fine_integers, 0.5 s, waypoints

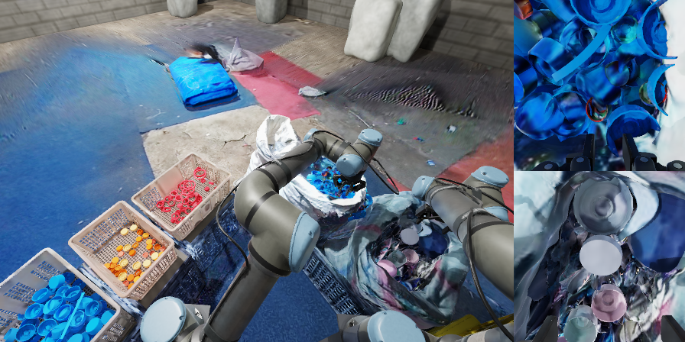R 378 -615 801, 0 0 -100, -43 -90 0, 87. L 529 -302 809, 0 0 -100, -28 -96 0, 28. Camera -91 61 1606, 67 3 -74, 5 -100 1
37783,-61550,80050,-30634,6908,68,8740,52911,-30234,80859,31079,-4374,-3,2770

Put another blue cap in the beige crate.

37783,-61548,80044,-30633,6907,70,8760,53084,-30236,77785,31159,-4373,-25,0
